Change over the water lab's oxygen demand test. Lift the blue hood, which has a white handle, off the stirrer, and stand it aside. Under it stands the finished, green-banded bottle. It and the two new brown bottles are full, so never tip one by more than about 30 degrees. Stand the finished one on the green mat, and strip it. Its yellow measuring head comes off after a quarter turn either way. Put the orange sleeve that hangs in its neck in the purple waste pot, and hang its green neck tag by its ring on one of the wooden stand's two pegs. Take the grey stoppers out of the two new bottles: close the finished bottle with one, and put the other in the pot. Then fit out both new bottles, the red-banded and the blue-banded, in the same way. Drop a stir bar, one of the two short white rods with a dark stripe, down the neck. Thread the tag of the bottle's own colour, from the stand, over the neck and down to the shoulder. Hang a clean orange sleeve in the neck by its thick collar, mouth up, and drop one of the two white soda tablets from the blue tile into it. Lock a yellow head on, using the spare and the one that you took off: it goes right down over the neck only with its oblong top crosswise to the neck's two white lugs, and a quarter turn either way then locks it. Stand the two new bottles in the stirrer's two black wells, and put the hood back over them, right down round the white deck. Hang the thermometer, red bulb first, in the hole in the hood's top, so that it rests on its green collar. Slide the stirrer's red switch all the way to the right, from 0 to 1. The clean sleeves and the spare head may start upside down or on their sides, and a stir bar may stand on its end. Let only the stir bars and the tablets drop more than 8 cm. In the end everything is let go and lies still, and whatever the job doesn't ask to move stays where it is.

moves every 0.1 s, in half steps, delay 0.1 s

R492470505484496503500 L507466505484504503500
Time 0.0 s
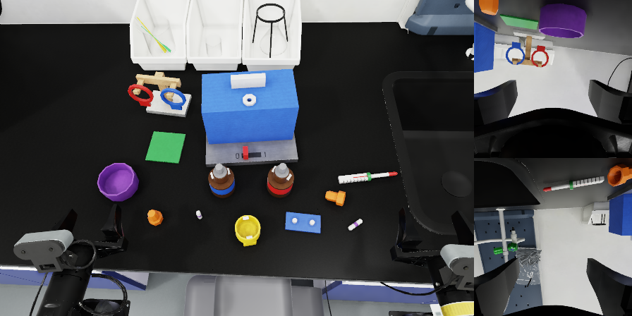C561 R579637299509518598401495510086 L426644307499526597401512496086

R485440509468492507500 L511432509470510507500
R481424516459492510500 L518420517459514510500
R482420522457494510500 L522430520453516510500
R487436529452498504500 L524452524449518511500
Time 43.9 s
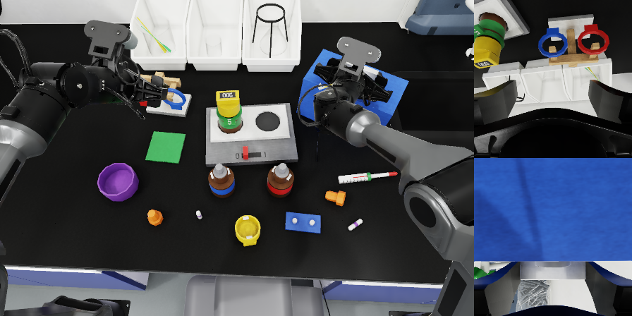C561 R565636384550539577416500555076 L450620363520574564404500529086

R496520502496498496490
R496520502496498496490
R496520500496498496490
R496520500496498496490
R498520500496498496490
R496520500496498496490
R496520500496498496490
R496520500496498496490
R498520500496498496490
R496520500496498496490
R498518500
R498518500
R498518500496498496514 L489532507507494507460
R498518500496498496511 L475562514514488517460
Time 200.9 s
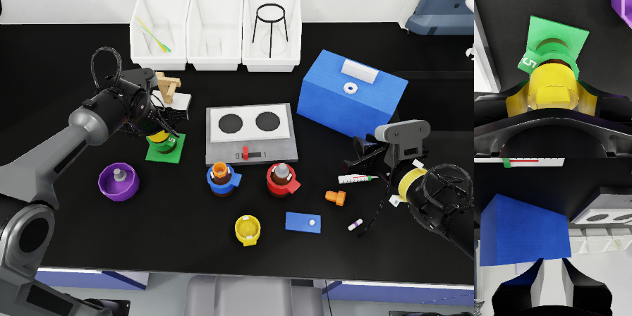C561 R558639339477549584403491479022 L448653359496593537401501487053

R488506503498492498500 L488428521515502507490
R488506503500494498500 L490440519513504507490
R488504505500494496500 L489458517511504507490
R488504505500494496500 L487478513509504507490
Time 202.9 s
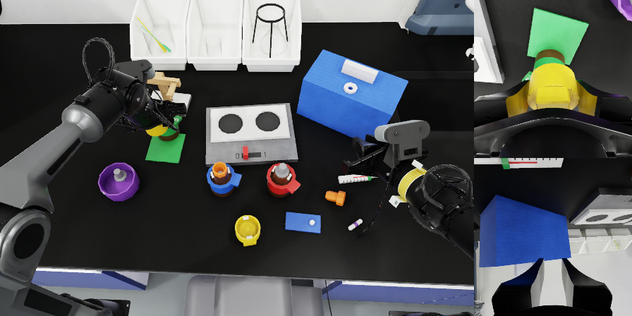C561 R557639339477549584403490479022 L449649359497592538401502487053

R490506503500494498500 L482526520509504509490
R490504505500494498500 L482514520509504509490
R488504505500494496500 L483514518509502509490
R488506503500494498500 L483512518509502509490
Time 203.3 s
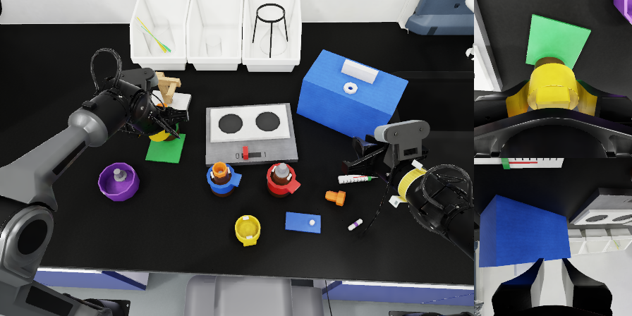C561 R557639339477549584403491479022 L449653359497592538401501488053

R490506503500492496500 L483514518507502509490
R488506503500492496500 L483512516505504510490
R488506503500492496500 L485510511503504508490
R488504503500494498500 L487510509503504508490
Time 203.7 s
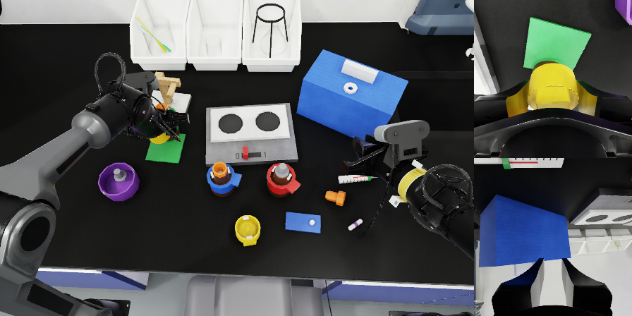C561 R557639339477549584403491478022 L448656359496592538401501487053

R490504505500494498500 L487508509503504510490
R488506505500494498500 L487504511505504508490
R488506503500494498500 L487502513505504508490
R488506503500492496500 L487500513507504507490
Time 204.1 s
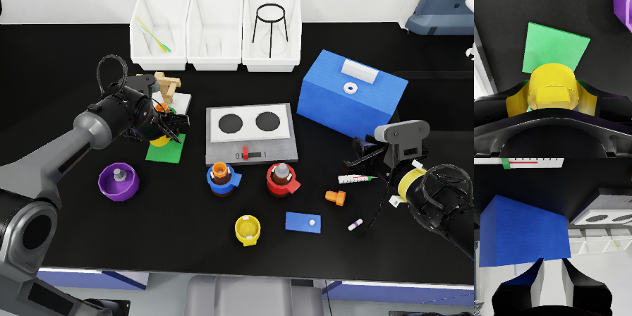C561 R558639339477549584403491479022 L448657358495593536401500487053

R488506503500492496500 L487498515507504507490
R488506503500492496500 L487498515507504507490
R488506503500492498500 L487496515507504507490
R488506503500492498500 L487496515507504507490
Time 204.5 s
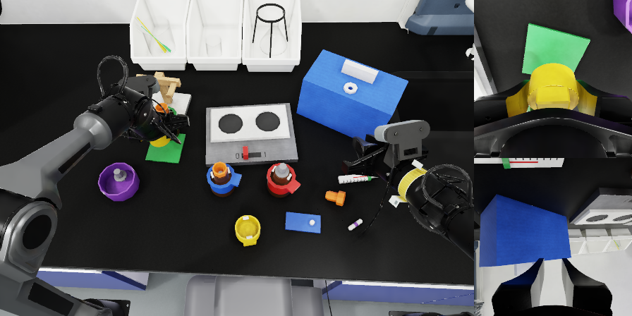C561 R558639339477549584403491479022 L448658358495593536401500487053

R488506503500492498500 L487496515507504507490
R488506503500494498500 L487496515507504507490
R488506503500494498500 L487496515507504507490
R488506503500494498500 L489496513505502508490
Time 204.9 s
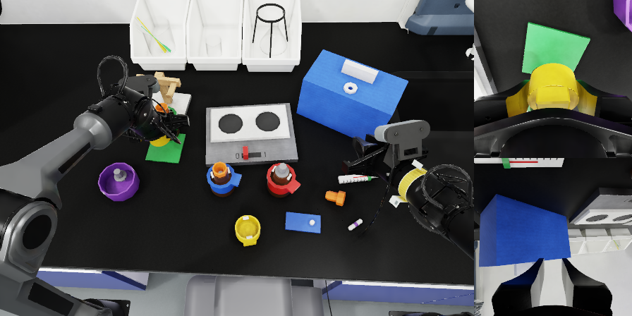C561 R558639339477549584403491479022 L448658359495593537401500487053

R488506503500492496500 L491498509505502506490
R488508503500492496500 L494498505
R486508503500492496500 L496498504
R488506503500492496500 L496498502
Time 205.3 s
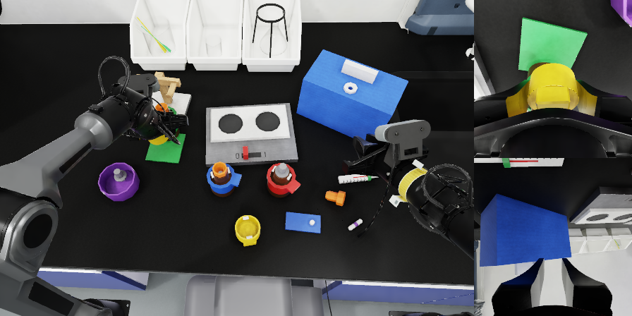C561 R558639339477549584403491479022 L447658360493592539401498488053

R488506503500492496500 L496498502
R488508503498492498500 L496498502
R488508503498492498500 L496498502
R488506503500494498500
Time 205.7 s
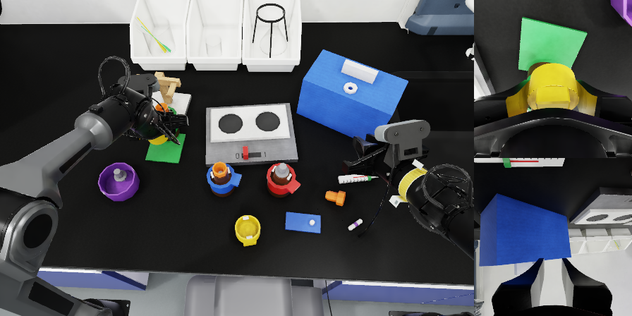C561 R558639339477549584403491478022 L447658360493592539401498489053

R488504503500494498500
R488504503500494498500
R486506503500492496500
R486506503500492496500
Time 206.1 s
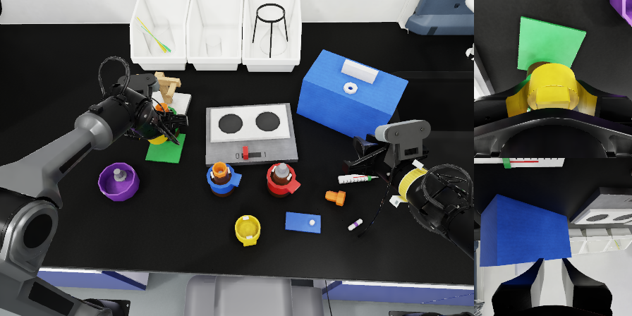C561 R558639339477549584403491479022 L447658360493592539401497489053

R486506503500492496500 L504482496
R486506503500492496500 L507464491502500498490
R486506503500492496500 L505456488
R488506503500494498500 L507454487
R492504503 L509458487
R494500505 L509462487
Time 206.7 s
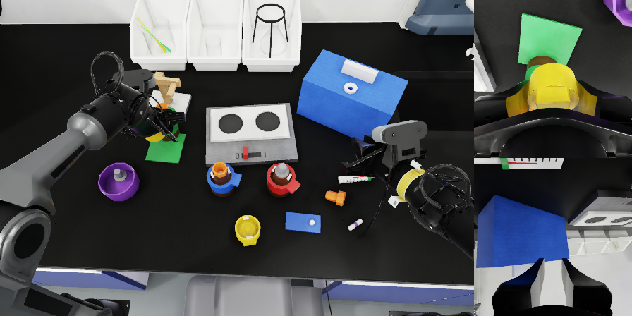C561 R557639339476550583403492477022 L446652359493591540401498488053

R496500504 L505464484
R496500502 L502466482498502500490
R496500502 L503476486
R496500502 L505484491
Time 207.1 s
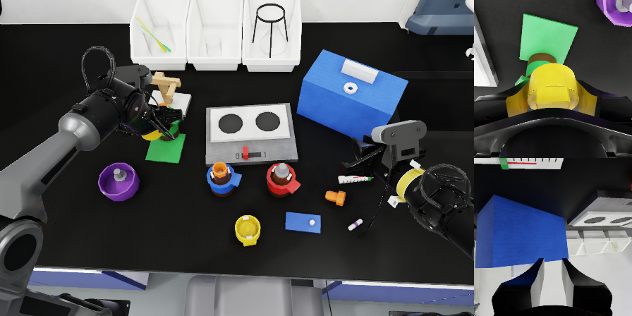C561 R557639339476550583403492477022 L446648357493591540401497487053

R496500504 L508490495
R498500502 L508492497
R498500502 L508492497
R498500502 L508492497
L508494497
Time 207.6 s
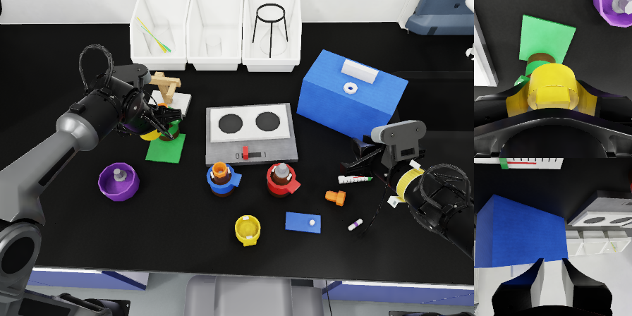C561 R556639339475549583403492476022 L446647356492592540401497487053

L506494497
L504496498
hold
hold
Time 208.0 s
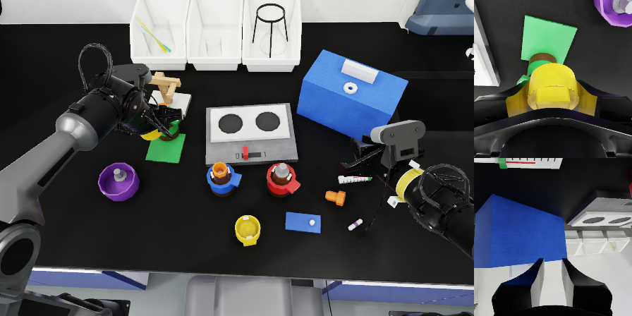C561 R556639339475549583403492476022 L446646356493592540401497488053

hold
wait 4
L511482491
L524466480498500498490
L559466465498502498490
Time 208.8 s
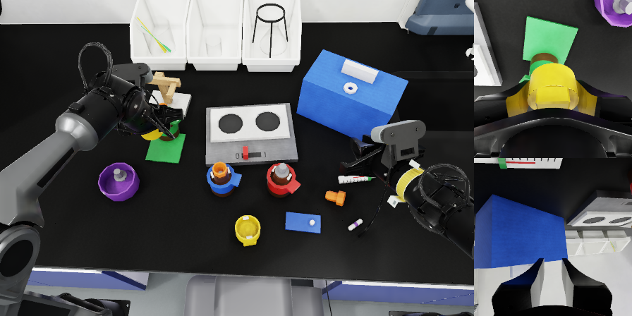C561 R556639339475549583403492476022 L448645355493592539401497489053

L586476454498504500490
L607500444496504500490
L613514440496504502490
L603514439496502502490
